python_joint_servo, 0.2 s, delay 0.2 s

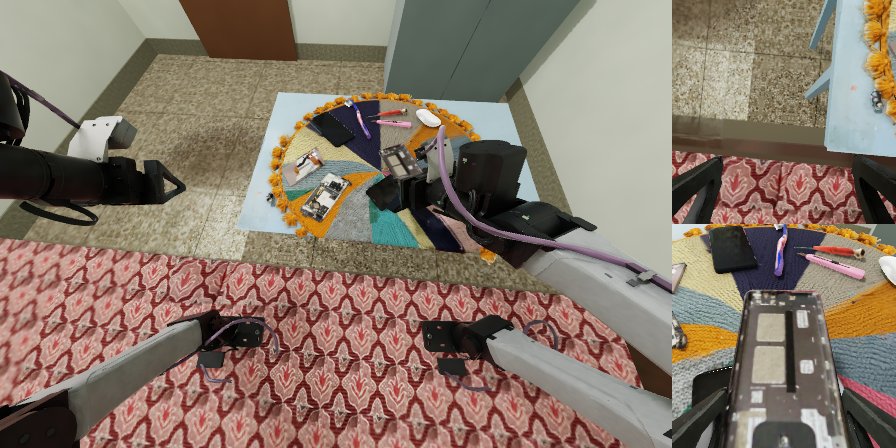R joints 23 73 50 -12 2 0, 361 -162 75, 76 29 -58, 36 -93 2, 74. L joints 14 75 90 -80 6 10, 272 356 163, 44 -1 -90, 3 -100 2, 86. Camera 88 7 459, 36 3 -93, 2 -100 -2
right.servo_j([0.406, 1.279, 0.877, -0.217, 0.036, 0.004])
right.gripper.move(0.074)
left.servo_j([0.236, 1.304, 1.573, -1.392, 0.111, 0.176])
left.gripper.move(0.086)

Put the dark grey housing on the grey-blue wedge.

right.servo_j([0.472, 1.391, 1.062, -0.290, 0.117, 0.093])
right.gripper.move(0.070)
